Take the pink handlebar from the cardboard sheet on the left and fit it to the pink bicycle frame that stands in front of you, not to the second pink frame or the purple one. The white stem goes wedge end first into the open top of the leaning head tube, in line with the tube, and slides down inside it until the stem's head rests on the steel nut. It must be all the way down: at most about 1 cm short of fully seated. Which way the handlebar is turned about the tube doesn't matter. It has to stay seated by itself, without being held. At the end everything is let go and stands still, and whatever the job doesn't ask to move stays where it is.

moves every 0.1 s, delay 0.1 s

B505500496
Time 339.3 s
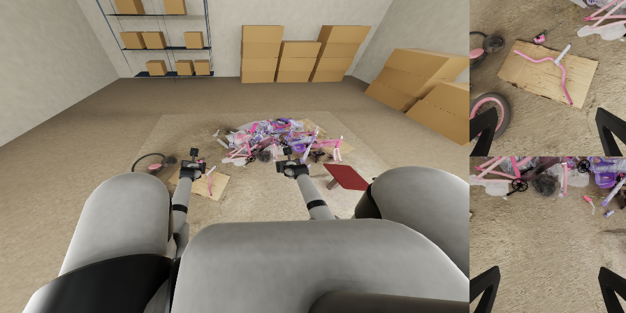C546 R582660388512567573598480503089e574606272 L441659386486566574598520502089e455606269

R500504498 B510500496
R500504498 B515500495
R500503498 B518501495
R500503498 B519501495
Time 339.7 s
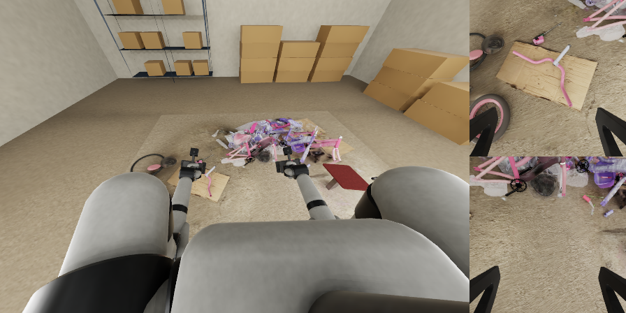C546 R582660388512567573598480503089e574606272 L441659386486566574598520502089e455606268

R499503498 B519501495
R500502499 B519501495
B519501495
B519501495
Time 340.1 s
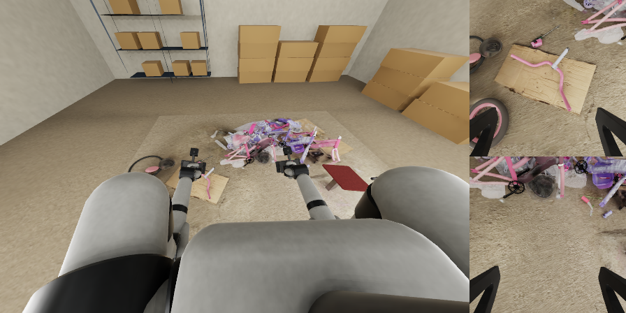C546 R582660388512567573598480503089e574606272 L441659386486566574598520502089e455606268

B519501495
B519501494
B519501494
B519501495
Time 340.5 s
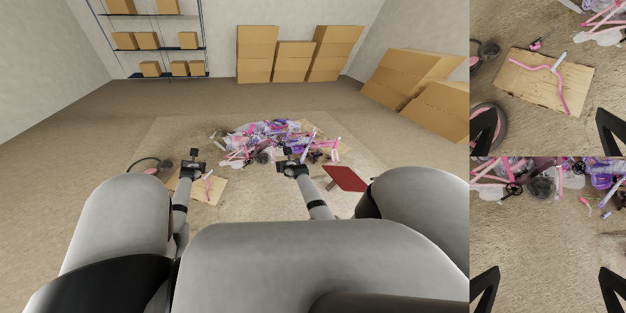C546 R582660388512567573598480503089e574606272 L441659386486566574598520502089e455606268

B518501495
B518501495
B518501495
B519501495
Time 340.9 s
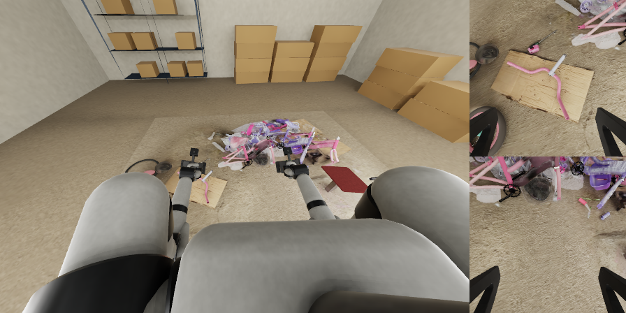C546 R582660388512567573598480503089e574606272 L441659386486566574598520502089e455606268

B519501494
B519501495
B519501495
B519501495
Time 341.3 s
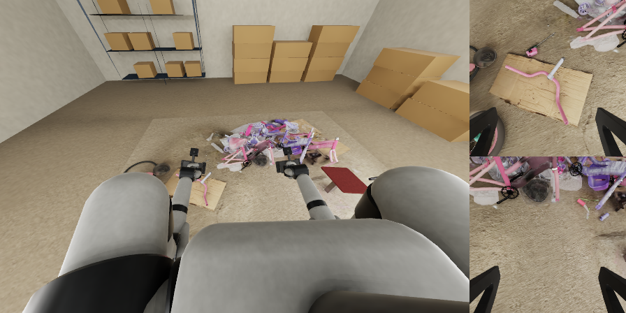C546 R582660388512567573598480503089e574606272 L441659386486566574598520502089e455606268

B519501495
B519501494
B519501494
B519501495
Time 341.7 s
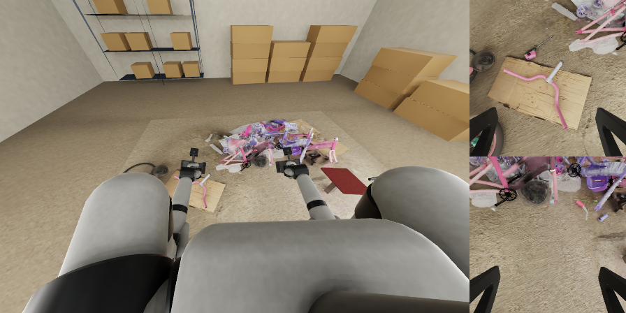C546 R582660388512567573598480503089e574606272 L441659386486566574598520502089e455606268

B519500495
B519500495
B519500495
B519500495
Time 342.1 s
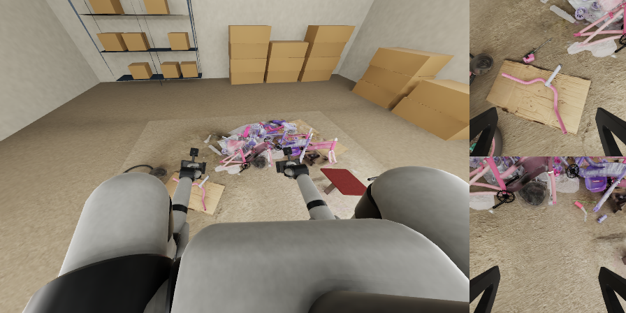C546 R582660388512567573598480503089e574606272 L441659386486566574598520502089e455606268

B519500495
B519500495
B519499494
B519499494
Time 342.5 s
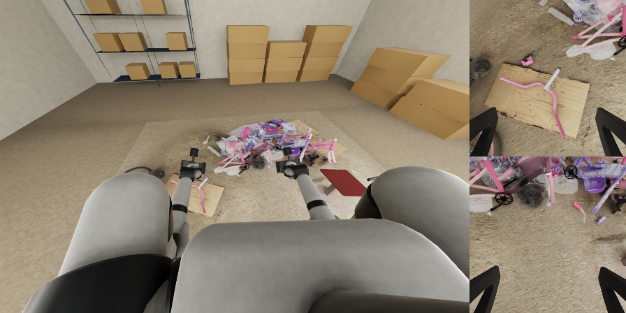C546 R582660388512567573598480503089e574606272 L441659386486566574598520502089e455606268

B519499495
B519499495
B519500495
B519500495
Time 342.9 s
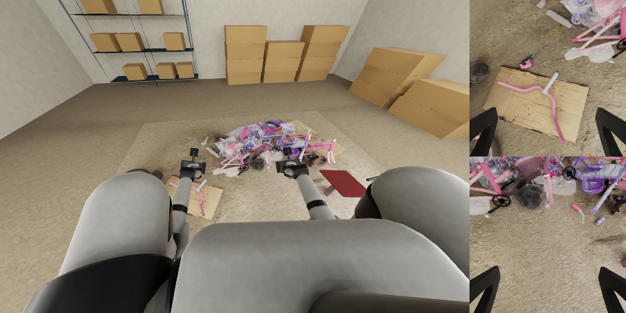C546 R582660388512567573598480503089e574606272 L441659386486566574598520502089e455606268

B519500495
B519499494
B519499494
B519499495
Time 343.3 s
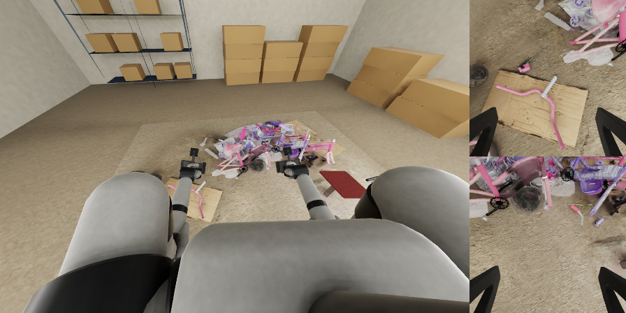C546 R582660388512567573598480503089e574606272 L441659386486566574598520502089e455606268

B519499495
B519499495
B519500495
B519500495
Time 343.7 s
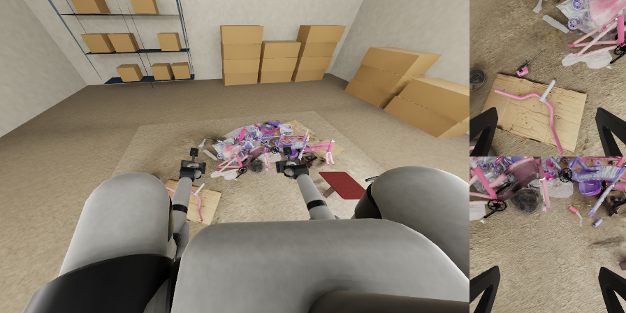C546 R582660388512567573598480503089e574606272 L441659386486566574598520502089e455606268

B519500495
B519499495
B519499495
B519499495
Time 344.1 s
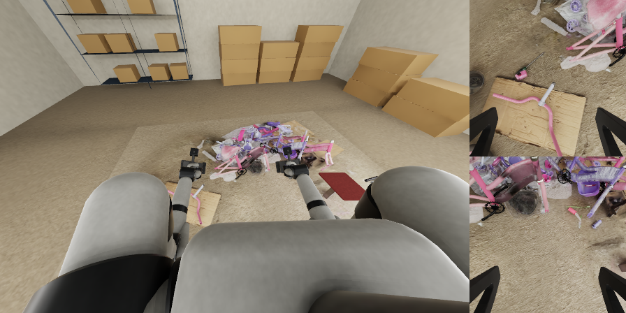C546 R582660388512567573598480503089e574606272 L441659386486566574598520502089e455606268

B519499494
B519500494
B519500495
B519500495
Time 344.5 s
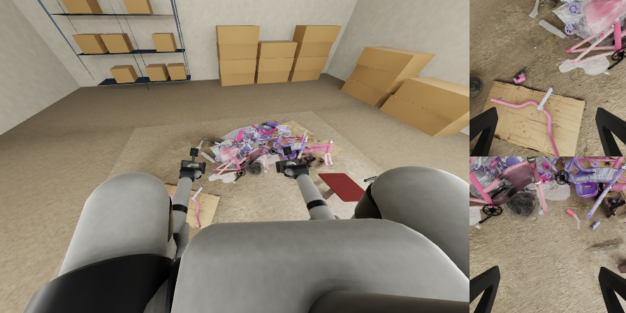C546 R582660388512567573598480503089e574606272 L441659386486566574598520502089e455606268

B519499495
B519499495
B519499495
B519499495
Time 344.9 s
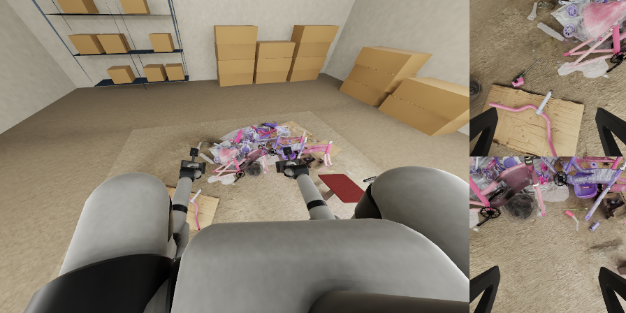C546 R582660388512567573598480503089e574606272 L441659386486566574598520502089e455606268

B519500495
B519500494
B519500494
B519499495
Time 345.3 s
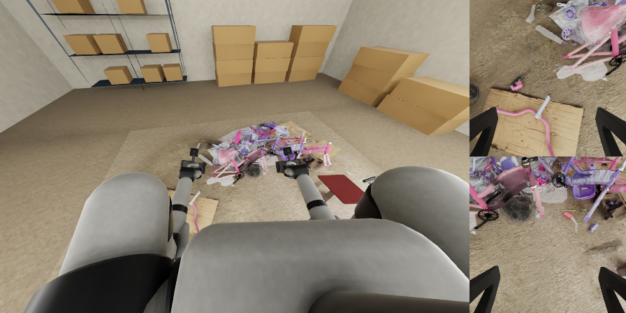C546 R582660388512567573598480503089e574606272 L441659386486566574598520502089e455606268

B519499495
B519499495
B519499495
B520500494
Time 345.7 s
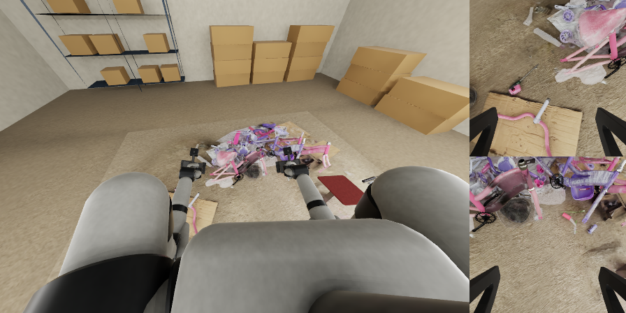C546 R582660388512567573598480503089e574606272 L441659386486566574598520502089e455606268

B520500494
B520500495
B519500495
B519499495
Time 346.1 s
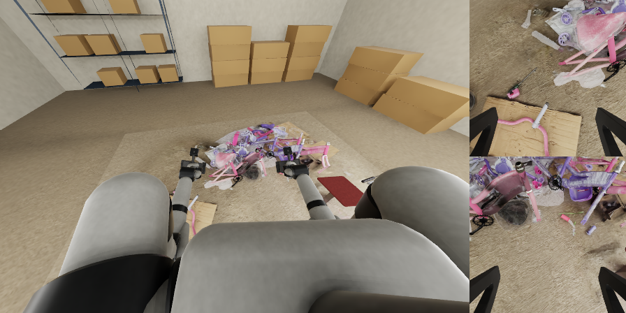C546 R582660388512567573598480503089e574606272 L441659386486566574598520502089e455606268

B519499495
B519499495
B519499495
B519500495
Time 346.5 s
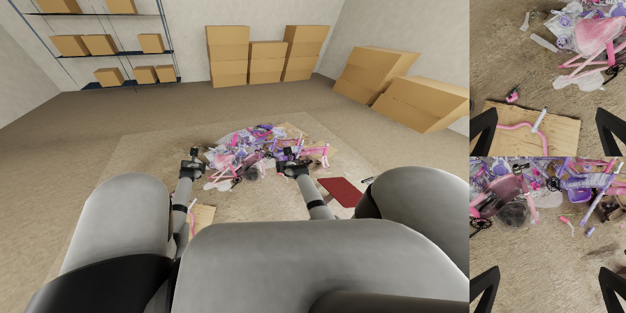C546 R582660388512567573598480503089e574606272 L441659386486566574598520502089e455606268

B519500495
B519500494
B519499494
B519499494
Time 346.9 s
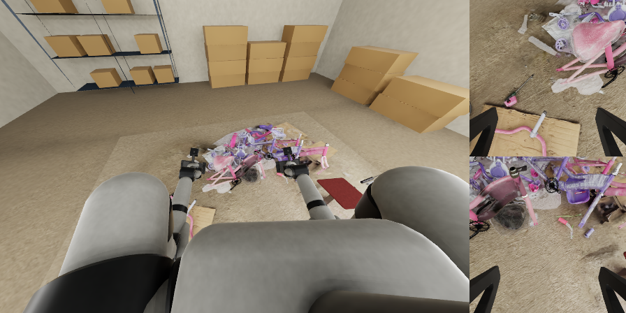C546 R582660388512567573598480503089e574606272 L441659386486566574598520502089e455606268

B519499495
B519500495
B519500495
B519500495
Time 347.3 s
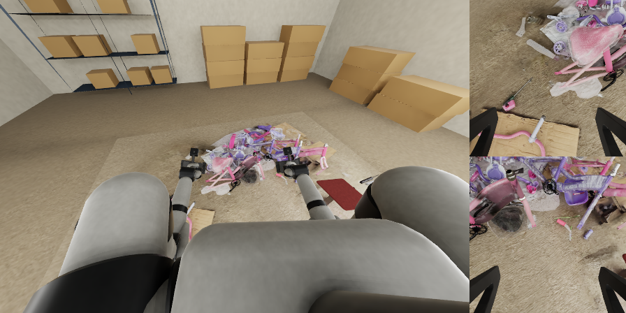C546 R582660388512567573598480503089e574606272 L441659386486566574598520502089e455606268

B519499495
B519499495
B520499495
B520500494
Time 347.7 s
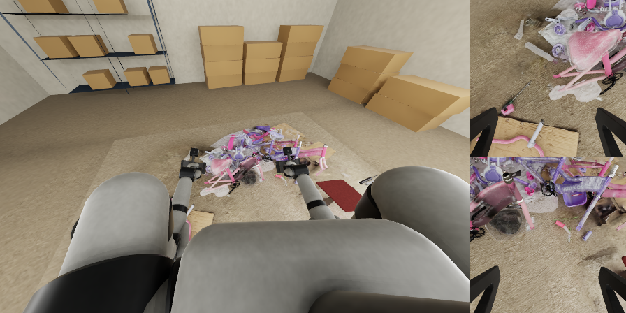C546 R582660388512567573598480503089e574606272 L441659386486566574598520502089e455606268

B520500494
B519500495
B519499495
B519499495
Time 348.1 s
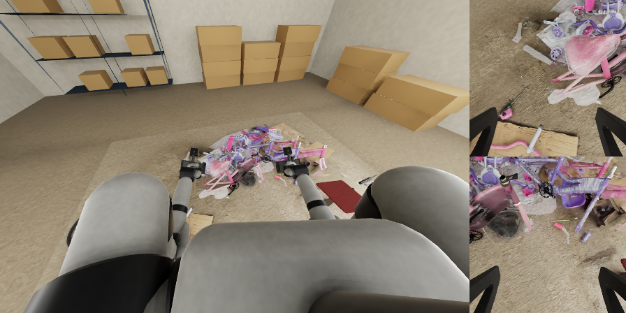C546 R582660388512567573598480503089e574606272 L441659386486566574598520502089e455606268

B519499495
B519500495
B519500495
B519500495
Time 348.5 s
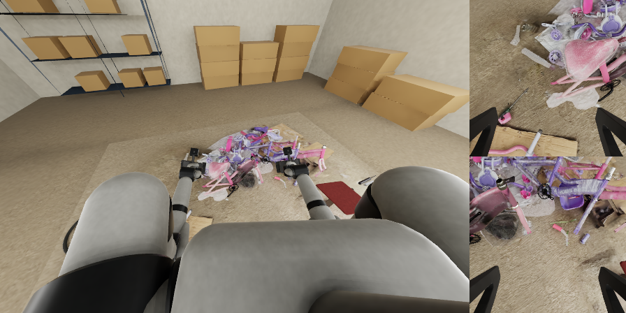C546 R582660388512567573598480503089e574606272 L441659386486566574598520502089e455606268

B519500495
B519499494
B519499494
B519499495
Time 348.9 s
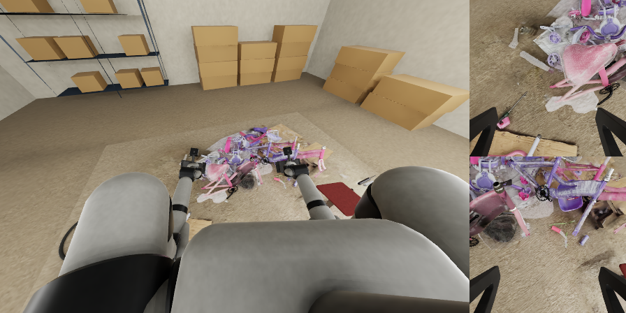C546 R582660388512567573598480503089e574606272 L441659386486566574598520502089e455606268

B519500495
B520500495
B520500495
B520500495
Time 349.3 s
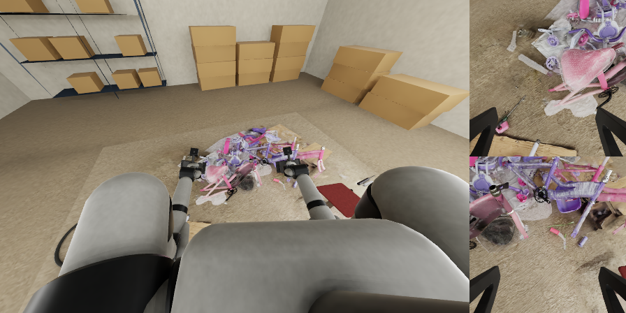C546 R582660388512567573598480503089e574606272 L441659386486566574598520502089e455606268

B519499494
B519499494
B519499495
B519500495
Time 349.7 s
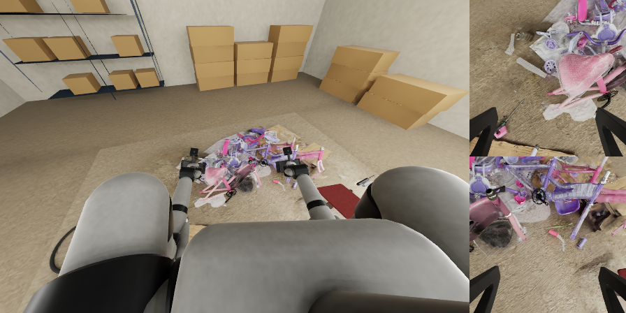C546 R582660388512567573598480503089e574606272 L441659386486566574598520502089e455606268

B519500495
B519500495
B519500495
B519499495
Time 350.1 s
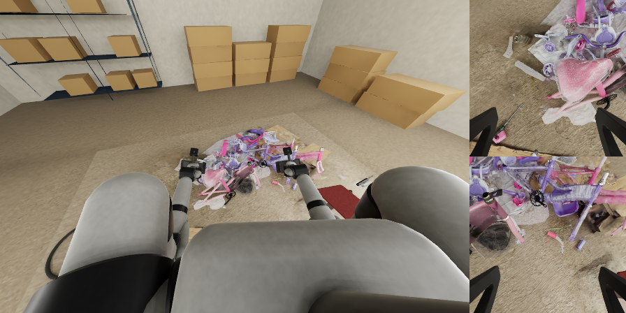C546 R582660388512567573598480503089e574606272 L441659386486566574598520502089e455606268

B519499495
B520499495
B520500494
B520500494
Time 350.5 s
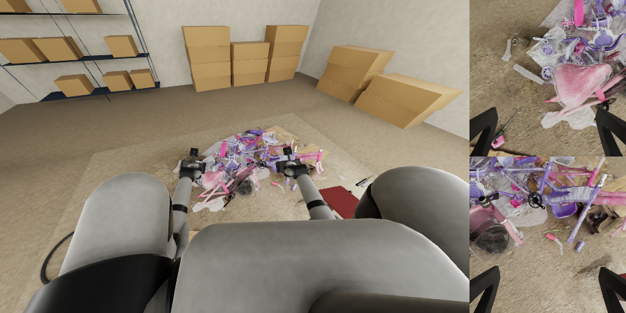C546 R582660388512567573598480503089e574606272 L441659386486566574598520502089e455606268

B519500495
B519500495
B519500495
B519499495
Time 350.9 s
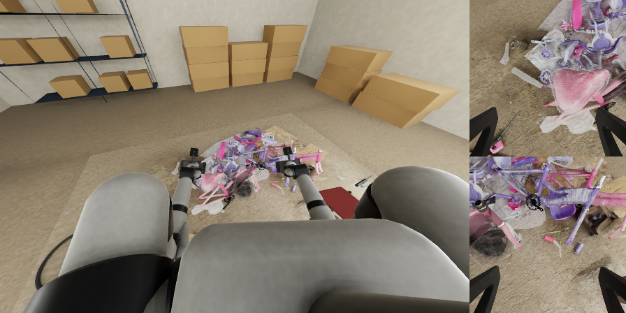C546 R582660388512567573598480503089e574606272 L441659386486566574598520502089e455606268

B519499495
B519499495
B519500495
B519500495
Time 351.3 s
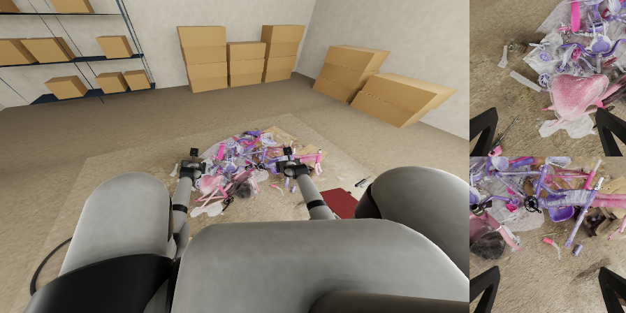C546 R582660388512567573598480503089e574606272 L441659386486566574598520502089e455606268

B520500494
B520500494
B520500495
B519500495
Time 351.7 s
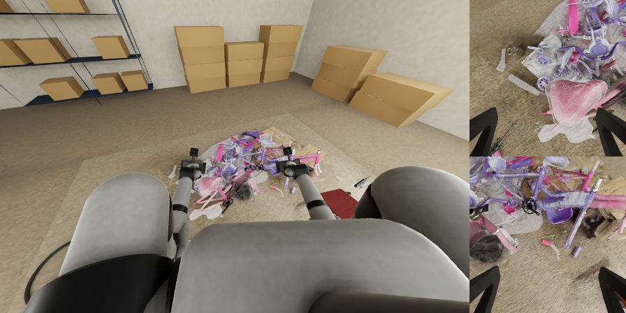C546 R582660388512567573598480503089e574606272 L441659386486566574598520502089e455606268

B519499495
B519499495
B519499494
B519500494
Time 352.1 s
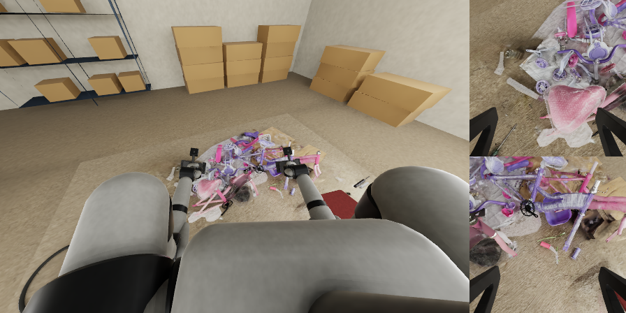C546 R582660388512567573598480503089e574606272 L441659386486566574598520502089e455606268

B519500495
B519500495
B520500495
B520500495
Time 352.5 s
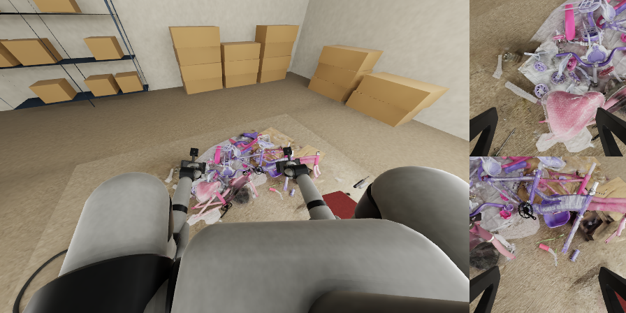C546 R582660388512567573598480503089e574606272 L441659386486566574598520502089e455606268

B520499495
B519499495
B519499495
B519500495
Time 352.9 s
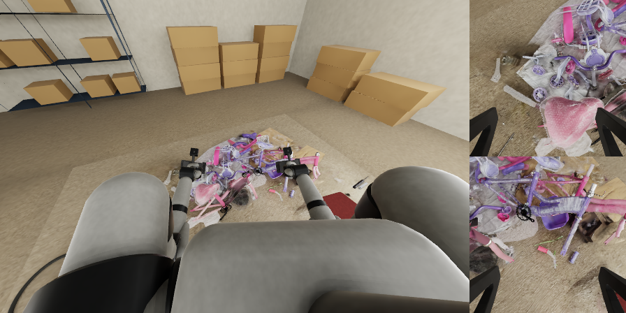C546 R582660388512567573598480503089e574606272 L441659386486566574598520502089e455606268

B519500494
B514500496
B509499498
B505499499
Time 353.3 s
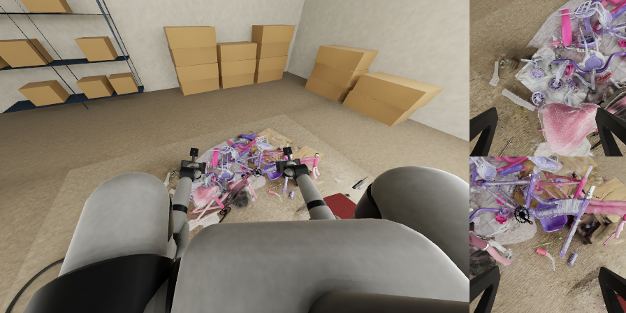C546 R582660388512567573598480503089e574606271 L441659386486566574598520502089e455606268

hold
hold
R499504500501499501500 L497504494500500500460
R499507500 L494507487500501500460
